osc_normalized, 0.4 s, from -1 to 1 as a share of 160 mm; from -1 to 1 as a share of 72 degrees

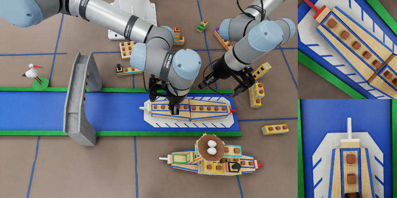R 548 139 68, -2 1 -100, -100 7 2, 14. L 483 272 124, -7 -26 -96, 61 -78 16, 29. Camera 845 -9 791, -42 7 -91, 8 100 5

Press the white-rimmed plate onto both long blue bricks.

[0.006, 0.024, -0.014, -0.003, 0.000, -0.005, 0.99, -0.006, -0.001, -0.002, 0.000, 0.000, 0.000, 0.32]
